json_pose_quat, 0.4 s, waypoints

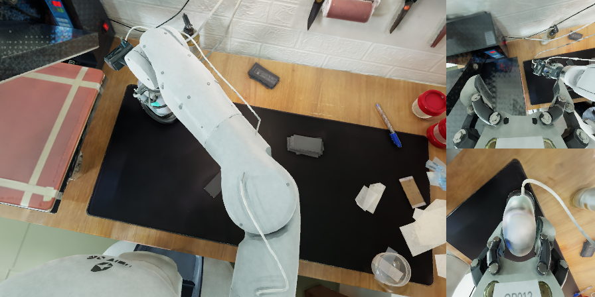R 532 93 96, 17 30 -94, 88 -48 0, 59. L 559 236 388, 54 -8 -84, -14 -99 0, 126. Camera 202 -162 774, 30 6 -95, 21 -98 0
{"right": {"position": [0.532, 0.093, 0.096], "rotation": [0.090, -0.848, -0.501, -0.151], "gripper": 0.059}, "left": {"position": [0.559, 0.236, 0.388], "rotation": [0.021, 0.957, -0.067, 0.282], "gripper": 0.126}}

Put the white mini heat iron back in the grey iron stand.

{"right": {"position": [0.533, 0.092, 0.082], "rotation": [0.088, -0.848, -0.501, -0.149], "gripper": 0.019}}
